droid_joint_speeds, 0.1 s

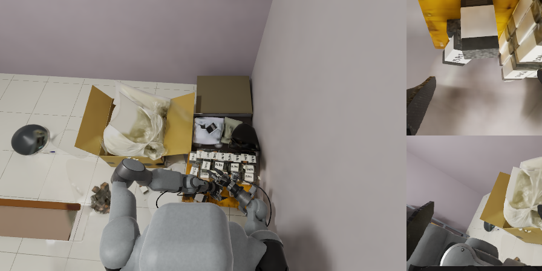R joints -91 88 41 107 41 -37 -51, 366 -55 391, 64 77 -2, 39 -35 -85, 100. L joints 4 -74 95 -78 124 3 -1, 314 -163 133, 4 -76 -64, 100 5 0, 95. Camera 47 -34 1469, 43 2 -90, 1 -100 -1

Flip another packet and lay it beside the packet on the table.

[0.00, 0.00, 0.00, 0.00, 0.00, 0.00, 0.00, 0.00, 0.20, -0.22, 0.01, 0.43, 0.02, 0.13, -0.06, 0.23]
